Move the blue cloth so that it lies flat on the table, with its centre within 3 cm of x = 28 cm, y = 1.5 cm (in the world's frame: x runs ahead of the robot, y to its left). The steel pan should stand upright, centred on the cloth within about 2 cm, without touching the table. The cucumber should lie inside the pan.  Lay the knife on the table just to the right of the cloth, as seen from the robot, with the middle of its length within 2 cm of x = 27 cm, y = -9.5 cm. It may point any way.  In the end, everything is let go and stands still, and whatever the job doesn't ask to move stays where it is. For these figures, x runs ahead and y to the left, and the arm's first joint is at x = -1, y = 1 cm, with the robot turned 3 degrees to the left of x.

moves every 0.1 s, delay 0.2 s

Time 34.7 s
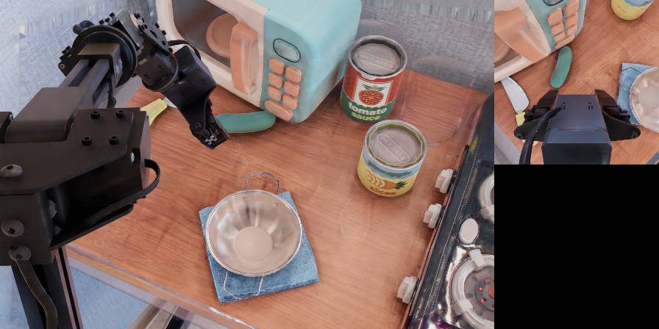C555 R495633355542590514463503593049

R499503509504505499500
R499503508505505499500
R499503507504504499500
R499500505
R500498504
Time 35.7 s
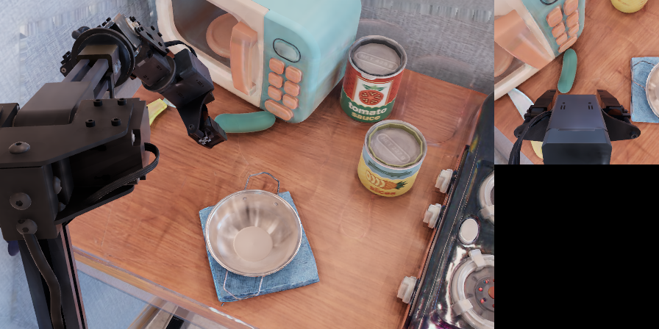C555 R495636358545588516474496596053

hold
hold
R504507501
R508514503
R510518503
R510519502
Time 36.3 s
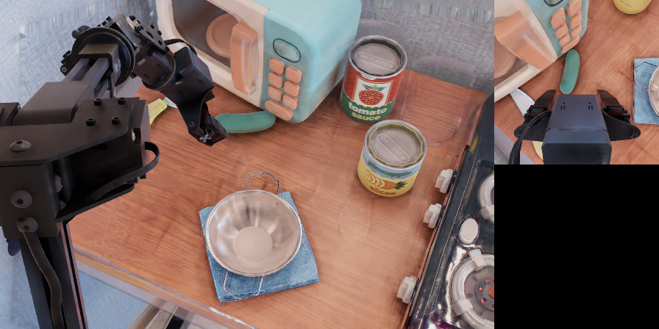C555 R495637359546587517472496596053

R511515502
R510513502
R507510502
R506508501
R505504500500501501460
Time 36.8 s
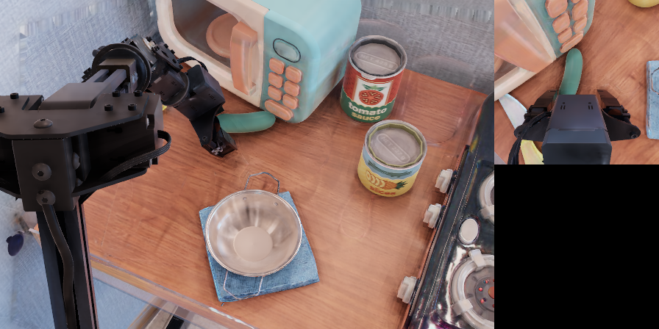C555 R497645361546587517471496596053

R504502500500501500460
R503502499500501500460
R502501499500501501478
R502501500500501501481
R503501499500501500482
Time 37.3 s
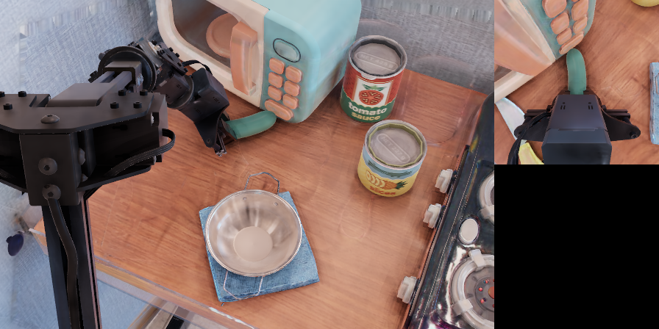C555 R498646361546587517472496596019

R502501500501500500482
R497495493
R492490485
R489477482
R486465484
R488462489
R489467491
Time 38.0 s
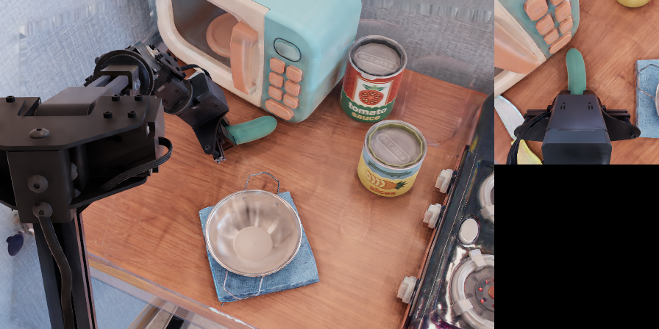C555 R498641357545587517474495596019

R493482493
R495494497
R496499497
R496500497
R496500497
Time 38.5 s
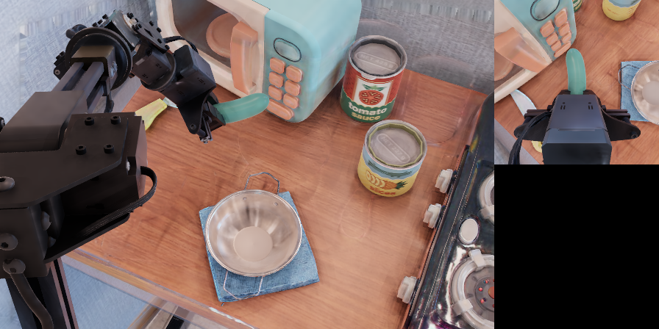C555 R495631355546587519474493596019

R496500497
R498500498
R499500498
R499499500
hold
hold
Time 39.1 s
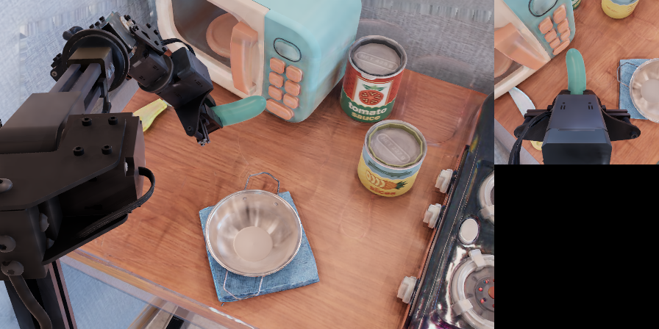C555 R495631354545587518473494596019

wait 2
R502500487498499503490
R503499475497497505490
R505498468497497506490
R507498466497497506490
R507499466498497507490
R507499466498497507490
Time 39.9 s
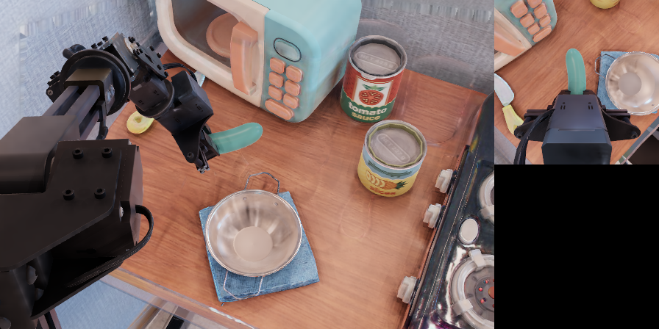C555 R494631343539591514468499595019

R507500465497498507490
R506499473498498505490
R506502477499498504490
R506503479499498504490
R507504481499500504490
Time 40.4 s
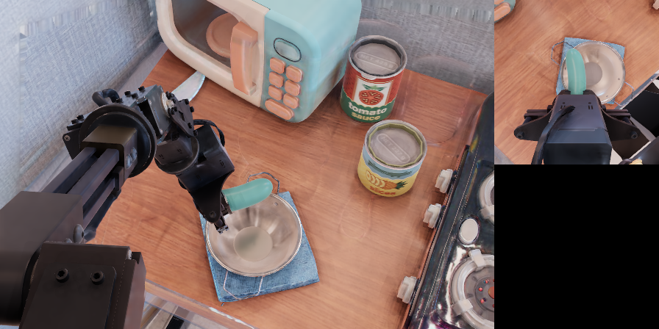C555 R497631327527596510461502592018

R505502491
R504506496
R503509499501500501490
R504510498
R504510499
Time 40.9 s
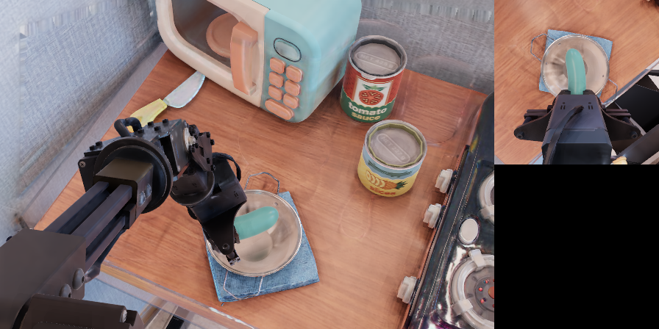C555 R498633321522597509459501591018

R503509499499500500490
R503508499
R504508500
R504509500
R503507500
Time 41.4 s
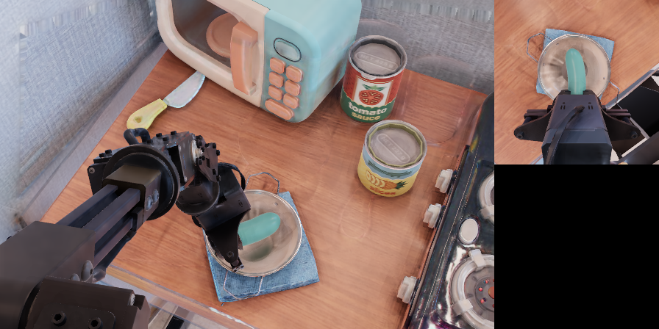C555 R499636321521597510459500591018

R502504500500500500515
R503502499500500500515
R503502499500501500512
R502502499
R502502500
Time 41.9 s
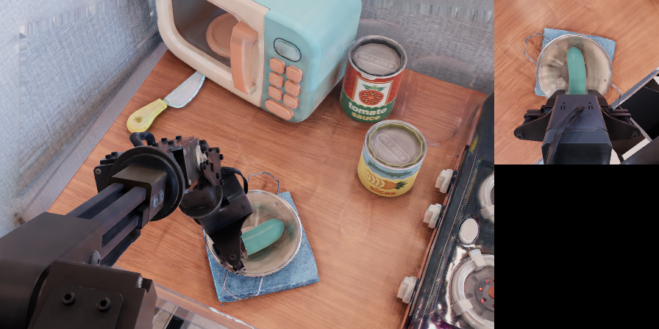C555 R499638321521597510459500591031

R501502500
hold
hold
hold
hold
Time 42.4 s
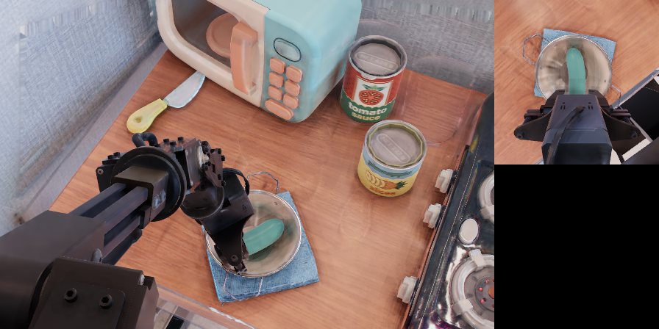C555 R499638321521597510459500591032

hold
R497487500
R494474501500499500500
R488477516500497501500
R485483533502494502500
R484490534501493502500
R483496532498494503505
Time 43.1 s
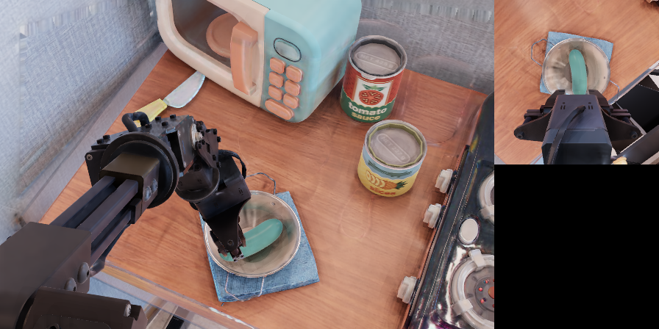C555 R498632324521597509458500591032

R482497535499494503505
R483499536499494503500
R483499535499494503500
R482499536499494503500
R482498535499493503500
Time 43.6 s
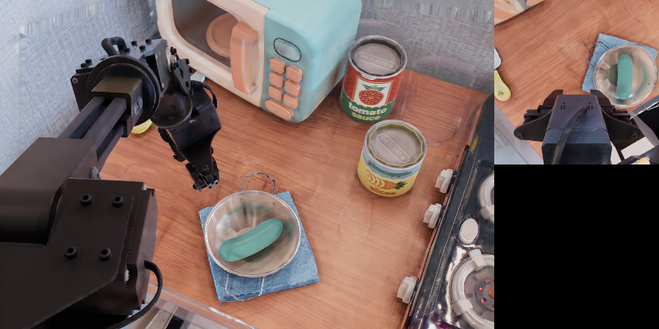C555 R491630340516598509449501586037

R482498535499493503500
R482499535499494503505
R483498534500494503500
R484503529500495503500
R486508521499495502500
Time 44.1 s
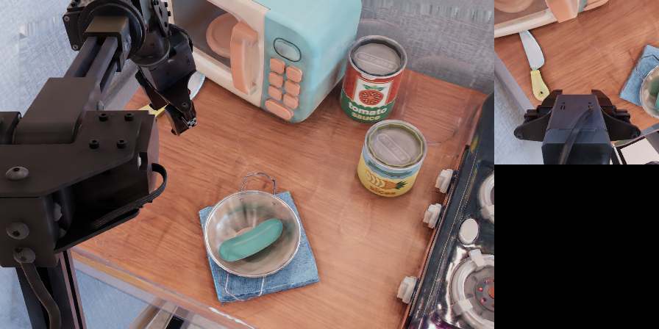C555 R484630357512599508441501580040

R489509516499496502500
R489506513500497502500
R493502508
R493503506500498502500
R493504506500497502500
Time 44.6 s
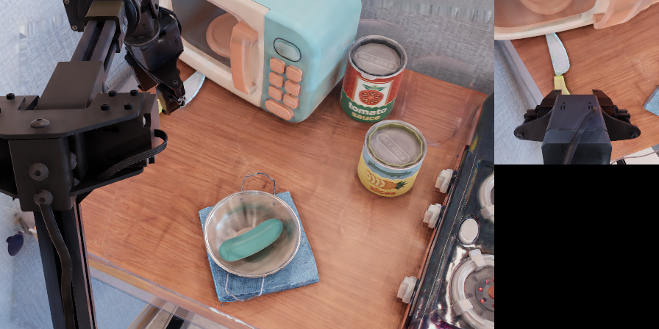C555 R480634365509599507436501577041

R493504505
R493504505
R493503506501498502500
R493504506
R494502505
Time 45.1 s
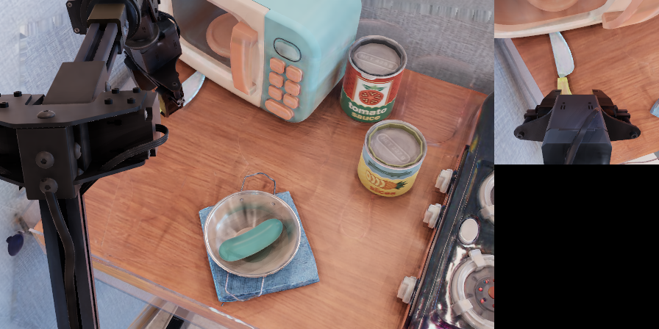C555 R479637367508600506435501576041

R495499503
R495497502
R494496503
R495497502
R495497502
R497498501
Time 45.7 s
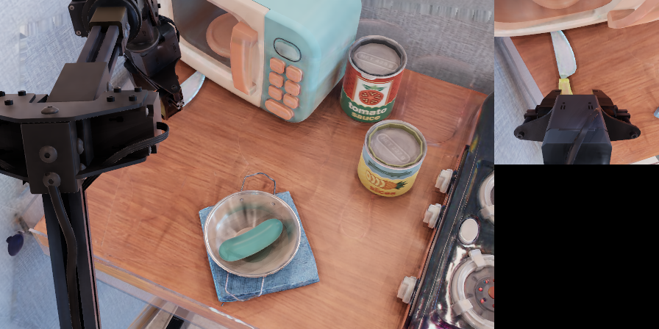C555 R478639367508600505434501575041

R498498501
R499497501
R499499501
hold
hold
